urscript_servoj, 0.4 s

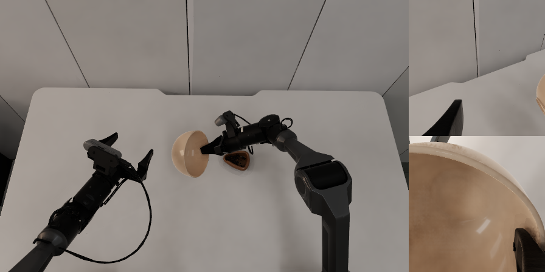R joints 11 134 -88 73 62 -69, 405 -14 132, -4 87 -50, 56 -39 -73, 5. L joints -16 80 -27 35 -33 -23, 358 180 275, 85 -44 -30, -46 -89 0, 100. Camera 24 14 1043, 42 -3 -91, -2 -100 2
servoj([0.1945, 2.3457, -1.5410, 1.2686, 1.0841, -1.1978]) # right
rq_move(243) # right
servoj([-0.2858, 1.3952, -0.4742, 0.6086, -0.5760, -0.4078]) # left
rq_move(0) # left

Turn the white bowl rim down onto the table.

servoj([0.1589, 2.3531, -1.5544, 1.4565, 1.0807, -1.4840]) # right
rq_move(255) # right
servoj([-0.3169, 1.6144, -0.4976, 0.7190, -0.8478, -0.4874]) # left
